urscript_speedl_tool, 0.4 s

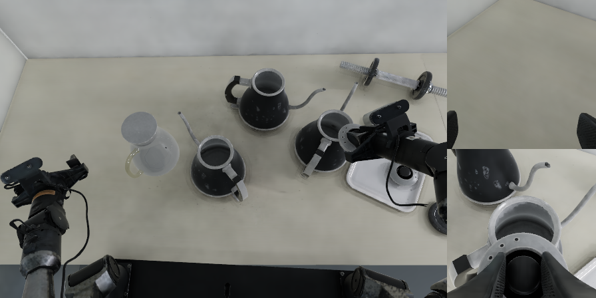R 290 641 311, -31 73 61, 90 2 43, 29. L -435 689 249, -39 57 72, 88 0 48, 98. Camera 869, -3 92 40, 100 3 0

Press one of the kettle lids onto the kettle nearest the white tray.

speedl(in_tool([0.020, 0.001, 0.014, 0.00, 0.00, 0.00]), a=5) # right
rq_move(219) # right
speedl(in_tool([0.000, 0.000, 0.000, 0.00, 0.00, 0.00]), a=5) # left
rq_move(2) # left
